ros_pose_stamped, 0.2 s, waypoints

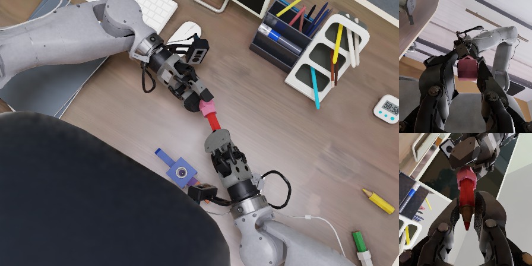R 327 -6 209, 58 81 -11, -41 41 81, 18. L 376 60 199, -16 -98 -11, 38 -17 91, 23. Camera 194 -44 967, 15 9 -98, 54 -84 0
right_pose: {position: {x: 0.3266, y: -0.0056, z: 0.2091}, orientation: {x: 0.004, y: 0.746, z: 0.543, w: 0.387}}
right_gripper: {position: 0.0180}
left_pose: {position: {x: 0.3761, y: 0.0600, z: 0.1994}, orientation: {x: 0.739, y: 0.094, z: -0.191, w: 0.639}}
left_gripper: {position: 0.0227}

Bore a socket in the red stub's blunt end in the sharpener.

right_pose: {position: {x: 0.3165, y: -0.0224, z: 0.2066}, orientation: {x: -0.017, y: 0.762, z: 0.528, w: 0.375}}
right_gripper: {position: 0.0000}
left_pose: {position: {x: 0.3917, y: 0.0814, z: 0.1918}, orientation: {x: 0.758, y: 0.080, z: -0.171, w: 0.624}}
left_gripper: {position: 0.0000}
